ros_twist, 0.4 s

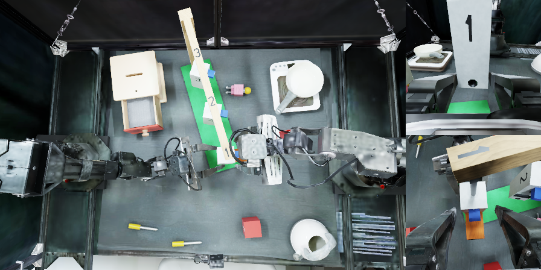R 28 -55 244, -5 69 -72, 100 5 -2, 54. L 20 -9 137, 18 -98 -12, -98 -19 0, 42. Camera 3 2 851, 11 5 -99, 1 -100 -5

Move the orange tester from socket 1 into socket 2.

right_twist: {linear: {x: -0.004, y: -0.006, z: -0.069}, angular: {x: -0.03, y: 0.00, z: -0.01}}
right_gripper: {position: 0.056}
left_twist: {linear: {x: 0.000, y: 0.000, z: 0.000}, angular: {x: 0.00, y: 0.00, z: 0.00}}
left_gripper: {position: 0.031}
